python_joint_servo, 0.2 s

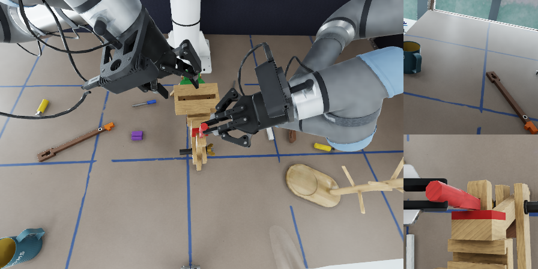R joints 52 -36 95 -89 136 67, 546 -12 383, 0 44 -90, -1 -90 -44, 78. L joints -57 -145 -57 -183 -143 -30, 633 47 355, 1 -84 -54, -98 -11 15, 15. Camera 807 5 703, -41 7 -91, 6 100 5
right.servo_j([0.903, -0.630, 1.657, -1.553, 2.377, 1.174])
right.gripper.move(0.078)
left.servo_j([-1.003, -2.524, -0.998, -3.189, -2.501, -0.528])
left.gripper.move(0.015)

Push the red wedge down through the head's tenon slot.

left.servo_j([-0.992, -2.515, -0.995, -3.193, -2.489, -0.520])
left.gripper.move(0.000)
